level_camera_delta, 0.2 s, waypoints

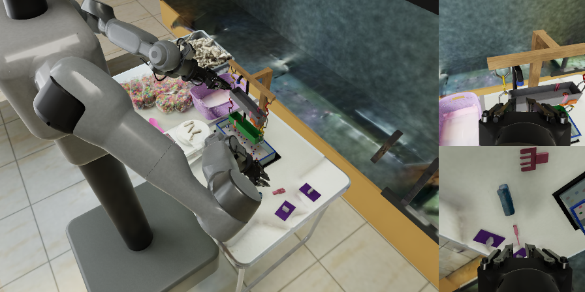R 181 970 618, 60 80 9, 5 -15 99, 25. L 35 754 909, 75 61 26, 33 0 -94, 21. Camera 1059, 0 77 63, 100 0 0

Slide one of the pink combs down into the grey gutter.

R507512502489489492499 L500500500500500500499
